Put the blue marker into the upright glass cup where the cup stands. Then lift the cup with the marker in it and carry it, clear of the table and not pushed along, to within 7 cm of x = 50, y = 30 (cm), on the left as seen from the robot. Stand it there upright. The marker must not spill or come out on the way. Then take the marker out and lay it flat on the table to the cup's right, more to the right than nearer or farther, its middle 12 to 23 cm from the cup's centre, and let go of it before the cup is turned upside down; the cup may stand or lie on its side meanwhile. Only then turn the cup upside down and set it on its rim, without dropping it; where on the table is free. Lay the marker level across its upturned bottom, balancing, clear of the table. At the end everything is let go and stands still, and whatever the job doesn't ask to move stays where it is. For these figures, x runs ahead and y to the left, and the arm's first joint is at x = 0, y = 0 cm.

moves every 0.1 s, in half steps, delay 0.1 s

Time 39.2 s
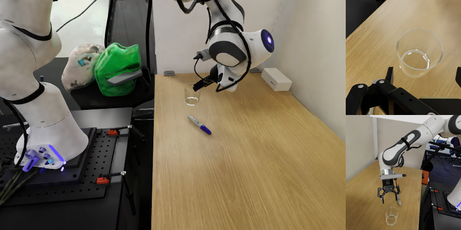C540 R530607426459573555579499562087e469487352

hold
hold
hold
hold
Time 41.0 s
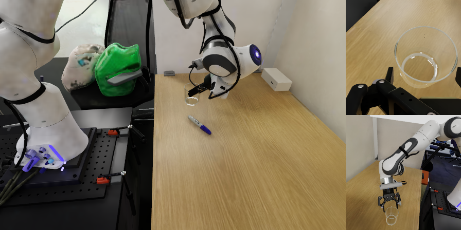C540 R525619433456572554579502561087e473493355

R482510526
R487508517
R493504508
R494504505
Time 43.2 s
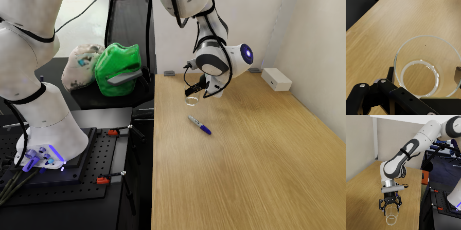C540 R522620436459573554579500561082e472492356

R500500500499500502460
R500500500499500502460
R500500500499500502460
hold
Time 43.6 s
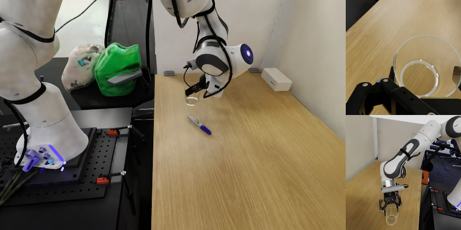C540 R522620436459573554579500561080e472492356

hold
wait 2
R502484501493500496490
R503468503486502490490
R501460502471502479490
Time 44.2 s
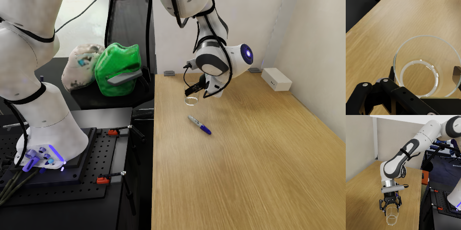C540 R522620436458573554579500561080e472491357

R499458504457500468490
R491462502447500461490
R487466500444500456490
R489472497443500454490
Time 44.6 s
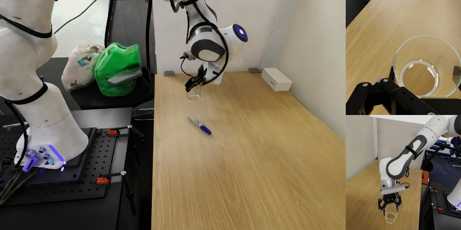C540 R523615438467585541579501561080e465485363

R492476491445500454490
R495480490447502455490
R498484491449502453490
R500492494449502453490
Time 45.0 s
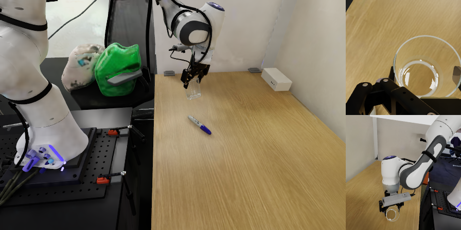C540 R521613438485598514579503561080e455478374

R501496498451500454490
R501502504453500455490
R500508506455498455490
R501516504454498457490
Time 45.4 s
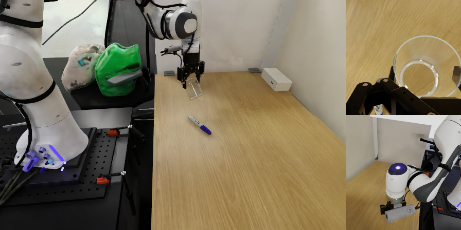C540 R521614437507599487580503560080e448476383

R502524507452498458490
R508532509452496458490
R514536515454496459490
R519536520458496464490
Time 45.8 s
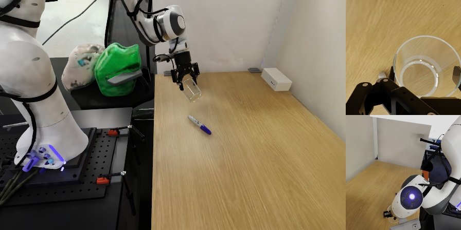C540 R519616435525589463581502559080e444479393

R521534521464496468490
R523532521472494475490
R521530519479494479490
R520528518488494486490
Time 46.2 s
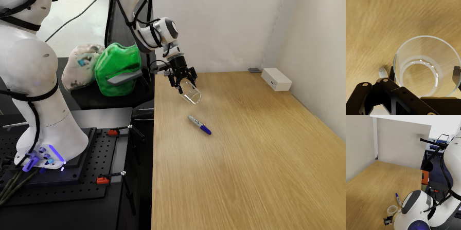C540 R519621435536577448581502559080e442486403

R518528518492494491490
R516520517495494494490
R514512517497492495490
R509506517497492495490
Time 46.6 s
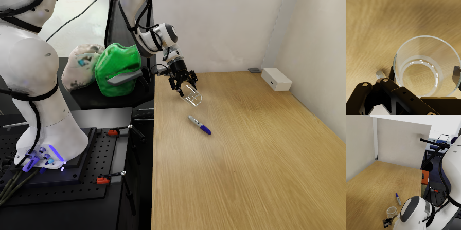C540 R520624435538574445581501558080e443489407

R507504517497492495490
R505506518499492496514
R505506518499492498507
R504506516499494498507
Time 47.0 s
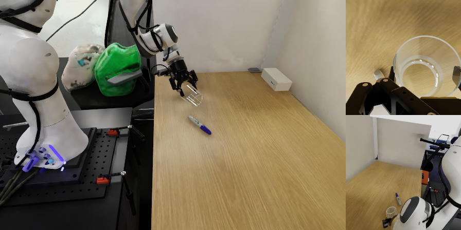C540 R521624436539574445581501559082e443490407

R503506511
R501508504
R500506500
R501504498
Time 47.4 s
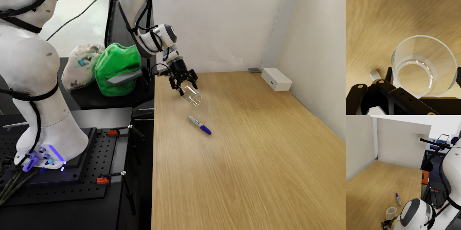C540 R521625438542573446579500561087e443491408

hold
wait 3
R494482498505500504500
R491464495508500507500
R494446492525500520500
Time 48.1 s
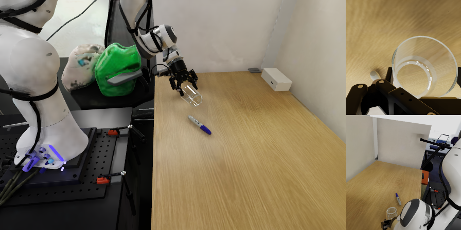C540 R522625438542573446579500561087e443490407

R496432486540500533500
R497434476555500546500
R497436468564498553500
R493448467565496553500
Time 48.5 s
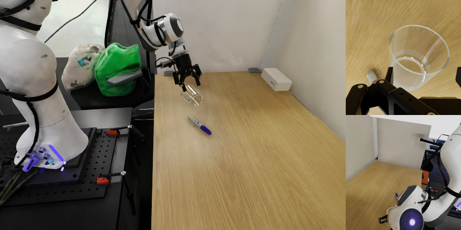C540 R524619438531586459581499559087e445484399

R490458470566494551500
R487472475567494549500
R487482481567494547500
R490490484567494547500
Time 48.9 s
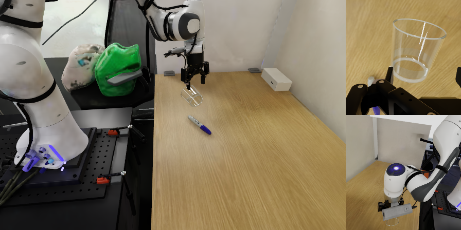C540 R527614434505599490581502559087e450477382

R496494486568494546500
R499500489568496546500
R502508492567496547500
R508512500569496548500
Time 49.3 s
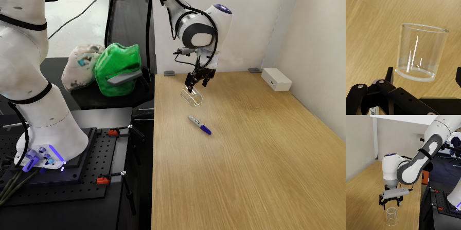C540 R526614429481596522581502559087e457478369

R515516505572496547500
R518514510563498540500
R519510514557498534500
R516502522539498522500
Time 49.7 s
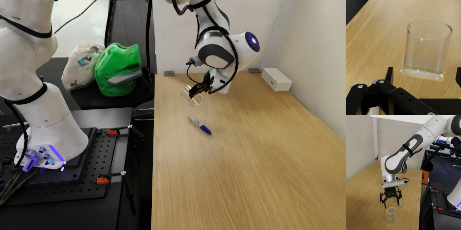C540 R527617425461579548580503560087e468487358

R513492527526500512500
R508484528517500505500
R505478525512500502500
R503478518510498501500
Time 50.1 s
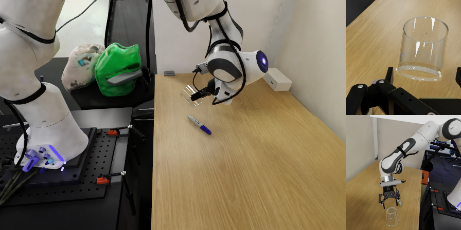C540 R528620427456571555580503560087e474494354

R503480511508500500500
R502486507508500500500
R499492502
R499496498
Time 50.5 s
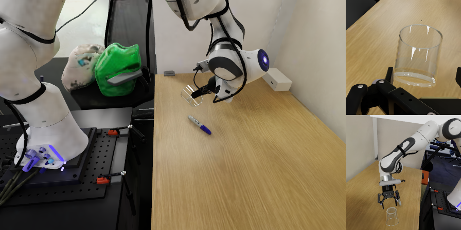C540 R529617429455569558579501561087e474494354

hold
hold
R498502501
R495502503
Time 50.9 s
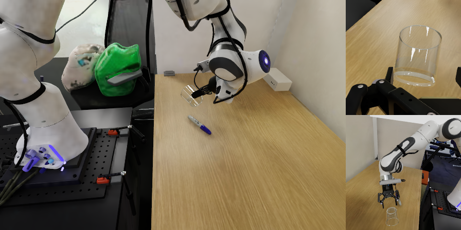C540 R529617428455568559579500561087e474494354

R498502501
hold
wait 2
R495508496498512499500
R489516495498524499500
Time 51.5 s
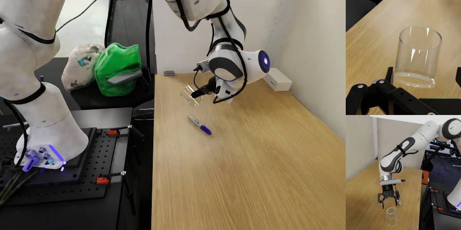C540 R529617429455567559580500561087e474494354

R485524495498530499500
R479528494496532499500
R477524499495522496500
R477518506495512496500
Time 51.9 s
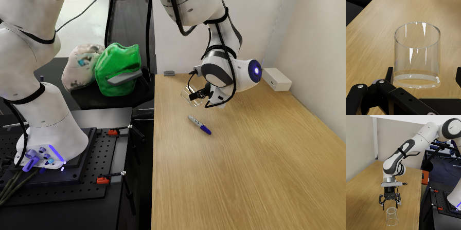C540 R527622430463566565587501549087e474494353

R479514513495506496500
R484514518495504494500
R492510512495502494500
R496506507495502494500
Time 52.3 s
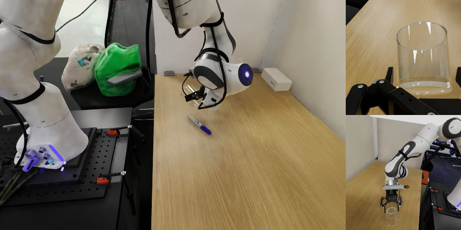C540 R524624432465566566589501546087e474494353

R499504502
hold
R502502499497500495460
R502502499497500495460
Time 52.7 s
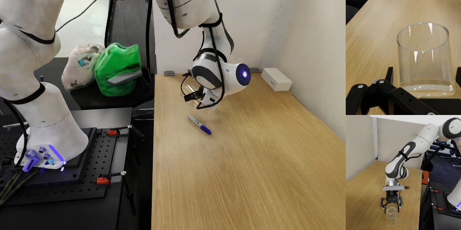C540 R524625432466567566589501545086e474494353

R502500501497500497460
R500498500497500497460
R500500500496500499460
R498500499498500499460
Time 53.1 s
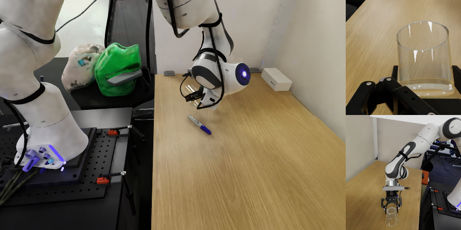C540 R524625433466567566589500545075e474494353

hold
R499498496
R499498496
R499498496
R499482496492498498490
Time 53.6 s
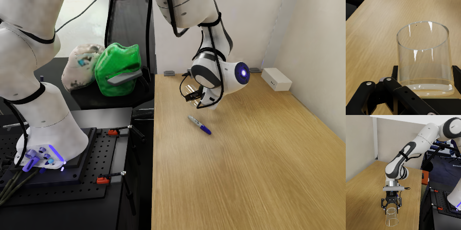C540 R524625433467568566589500545075e473493354

R499466496487498494490
R501456498473496486490
R498452499460496482490
R496454499451494477490
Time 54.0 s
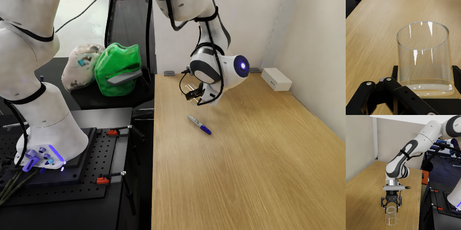C540 R525623432469573561589499546075e470489357

R492456500447494476490
R492460498447496476490
R493466494447496474490
R495472490449496474490
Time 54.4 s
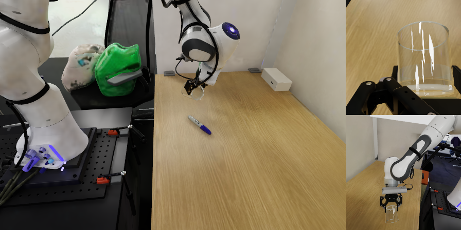C540 R525617433478589539587499550075e461480367

R497478489450496472490
R497484489450498472490
R498488491450498472490
R499494496452498471490
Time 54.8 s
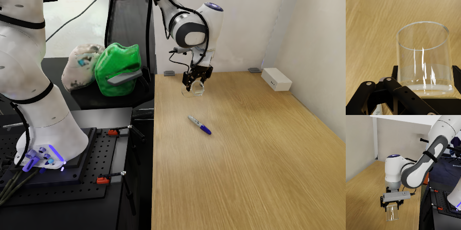C540 R524613433491599515585500553075e452475375

R501496496452496471490
R501502496453496469490
R502506494451496468490
R502510492450496470490
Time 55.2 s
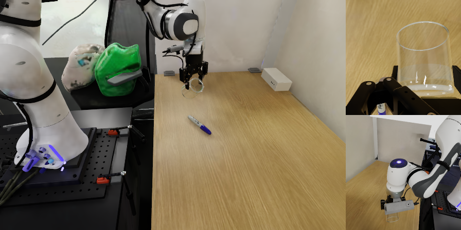C540 R524612433507599492583499555075e446474382

R507514492449496470490
R512520493449496468490
R520526498448496465490
R525532501450496466490
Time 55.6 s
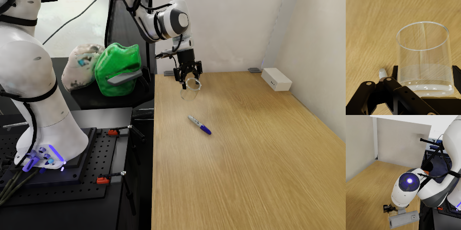C540 R521612432521593470582500558075e441475390

R528534504452496465490
R530532505455496468490
R532528505459496469490
R532528505468496476490
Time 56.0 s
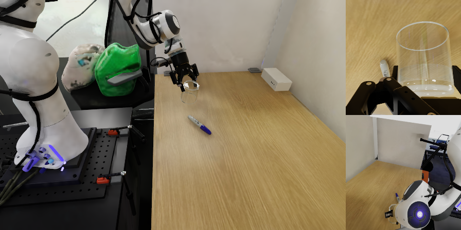C540 R520615432535581452581500559075e439480399

R532526505473496479490
R532528505481496486490
R530528503486496490490
R529526502490498491490
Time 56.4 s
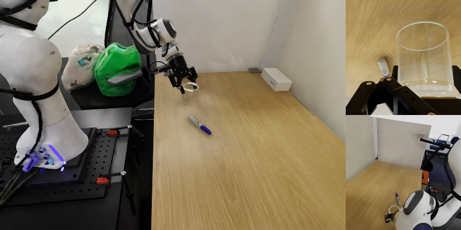C540 R520618432540574445580501560075e438485405

R527518502490498491490
R526514504492498493490
R524512505492496493490
R522510504492496493490
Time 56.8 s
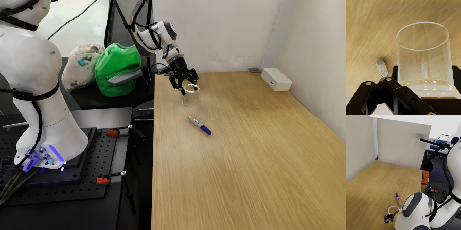C540 R521620432541573445580500560075e439486406

R520510504492496493490
R520510504492498493490
R515512505493498496490
R511510505
